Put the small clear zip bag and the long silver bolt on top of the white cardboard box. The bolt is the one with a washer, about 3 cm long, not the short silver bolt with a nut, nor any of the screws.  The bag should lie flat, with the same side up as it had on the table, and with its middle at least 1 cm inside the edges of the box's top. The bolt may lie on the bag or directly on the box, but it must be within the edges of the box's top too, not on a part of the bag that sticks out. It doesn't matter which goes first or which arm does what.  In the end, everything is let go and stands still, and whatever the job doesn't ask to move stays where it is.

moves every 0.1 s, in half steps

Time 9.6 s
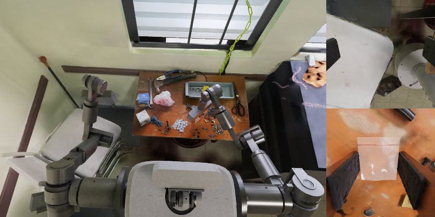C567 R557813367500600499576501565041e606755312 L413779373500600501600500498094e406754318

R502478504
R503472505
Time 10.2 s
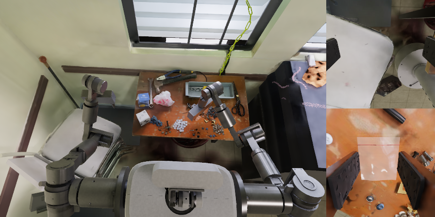C567 R557806367501600499576500565041e606753314 L413779373500600501600500498094e406754318

R503498503
R502498504
R502498504
R504498504
R503498505
R502498504
R502498504
R502498504
R502498504
R503500503
R462494509504496504500e486494504
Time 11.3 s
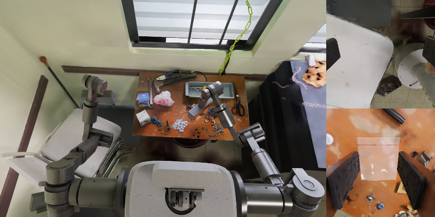C567 R556806367500600500575500566041e604752314 L413779373500600501600500498094e406754318

R360478520512488516500e438478512
R245452520520482531500e388456518
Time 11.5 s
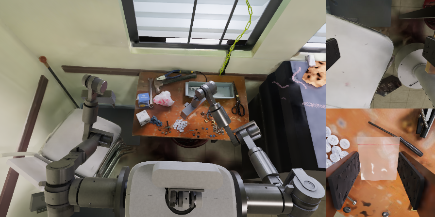C567 R545804369495600503574502568041e600751315 L413779373500600501600500498094e406754318

R178426498524478540500e359440514
R178414468522476538500e358432503
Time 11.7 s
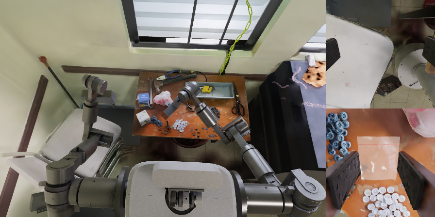C567 R502795369476596512566507575041e582743317 L413779373500600501600500498094e406754318

R228418448518480534500e378438490
R332444458510488522500e426460490
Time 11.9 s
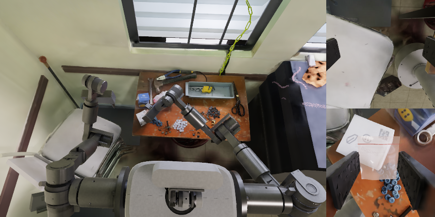C567 R475786363463592515559510580041e570737316 L413779373500600501600500498094e406754318

R437478481505494507500e470482495
R489496498
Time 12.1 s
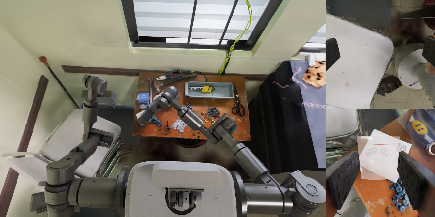C567 R471785361462591516558510581041e568736315 L413779373500600501600500498094e406754318

hold
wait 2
R497510503
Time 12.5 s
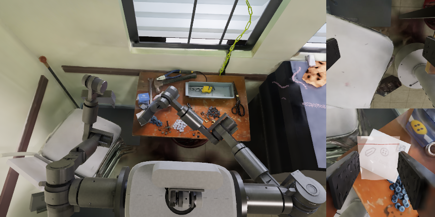C567 R471785362462591516558510581041e568736315 L413779373500600501600500498094e406754318

R493520505
R496512502
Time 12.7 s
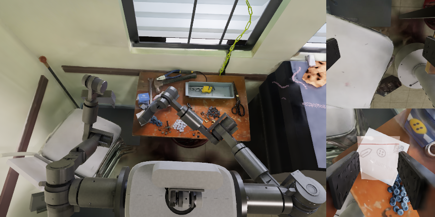C567 R471788363463591516558509581041e568735316 L413779373500600501600500498094e406754318

R496510502
R495518503
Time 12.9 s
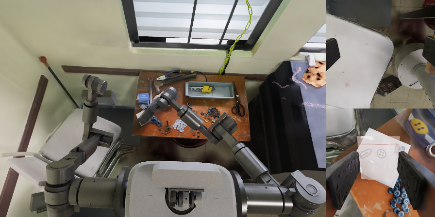C567 R470788363463591516558510581041e568735316 L413779373500600501600500498094e406754318

R496512502
R497510500
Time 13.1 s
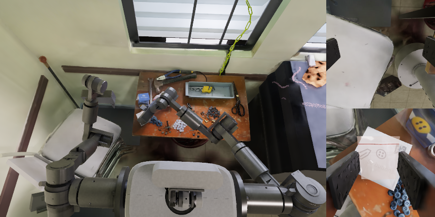C567 R470790363463591516558509581041e568735316 L413779373500600501600500498094e406754318

R499512501
R499510501
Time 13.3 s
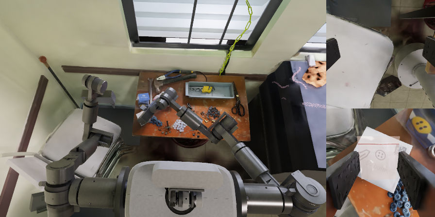C567 R470792363463591516558509581041e568735316 L413779373500600501600500498094e406754318

R499506499
R500502500500500500514
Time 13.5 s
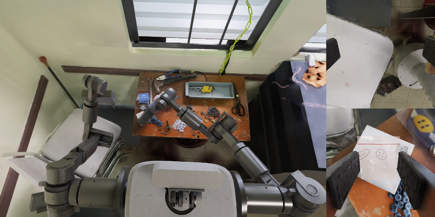C567 R470792363463591516558509581045e568735316 L413779373500600501600500498094e406754318

R500500500500502500514
hold
